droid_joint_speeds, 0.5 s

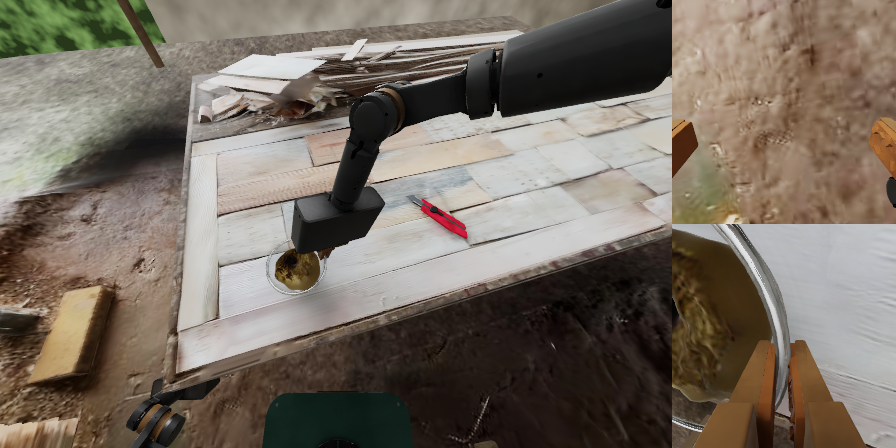R joints 43 100 143 63 -47 53 29, 510 25 80, -11 23 -97, 41 -87 -26, 4. L joints -83 -89 105 -102 20 47 -22, 317 436 -406, 29 4 -95, 0 -100 -4, 72. Base. Camera 307 0 496, 55 0 -84, 0 -100 0

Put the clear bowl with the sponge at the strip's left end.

[-0.04, 0.35, 0.12, 0.06, -0.14, -0.03, 0.17, 1.00, 0.00, 0.00, 0.00, 0.00, 0.00, 0.00, 0.00, 0.00, 0.000, 0.000, 0.007]
